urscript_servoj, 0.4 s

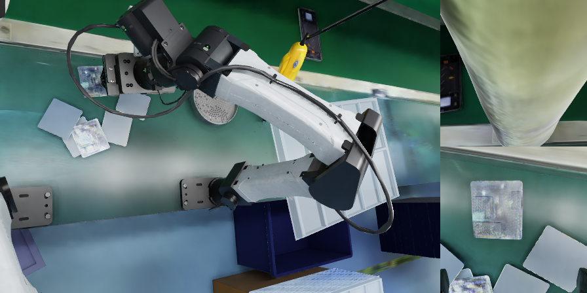R joints 48 91 66 -51 2 39, 225 13 101, 19 16 -97, 17 -98 -12, 81. L joints 18 52 64 -48 14 11, 277 274 293, 81 0 -58, -1 -100 -1, 98. Camera 4 196 702, 13 -53 -84, -8 -85 53
servoj([0.8427, 1.5927, 1.1566, -0.8913, 0.0368, 0.6755]) # right
rq_move(45) # right
servoj([0.3060, 0.9129, 1.1110, -0.8399, 0.2500, 0.1907]) # left
rq_move(0) # left

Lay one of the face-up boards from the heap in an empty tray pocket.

servoj([0.8698, 1.6667, 1.2024, -0.9051, 0.0048, 0.7107]) # right
rq_move(48) # right
